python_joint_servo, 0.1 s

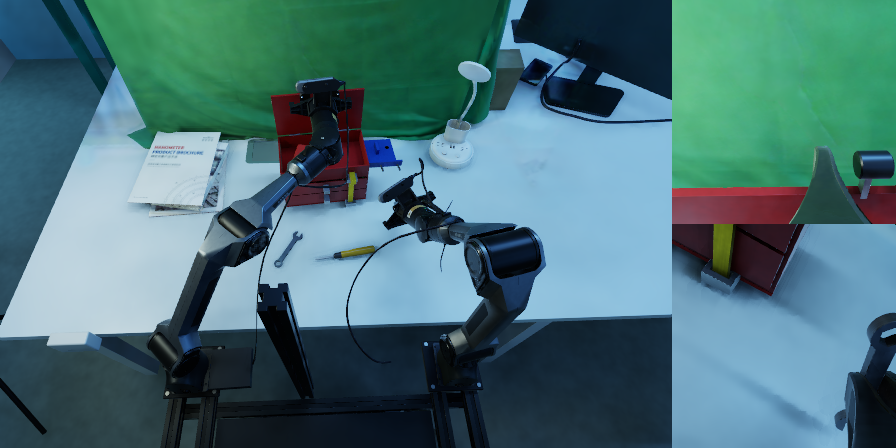R joints 14 94 -37 4 -13 -28, 392 -209 83, 74 15 -66, 45 -84 31, 10. L joints -45 136 -134 84 49 -82, 581 6 310, 99 12 -9, 12 -99 0, 40. Camera -199 -25 914, 54 -1 -84, -2 -100 0
right.servo_j([0.239, 1.649, -0.641, 0.071, -0.226, -0.487])
right.gripper.move(0.010)
left.servo_j([-0.785, 2.371, -2.341, 1.467, 0.849, -1.430])
left.gripper.move(0.040)

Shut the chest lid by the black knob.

right.servo_j([0.240, 1.654, -0.604, 0.110, -0.445, -0.217])
right.gripper.move(0.000)
left.servo_j([-0.781, 2.367, -2.342, 1.470, 0.836, -1.426])
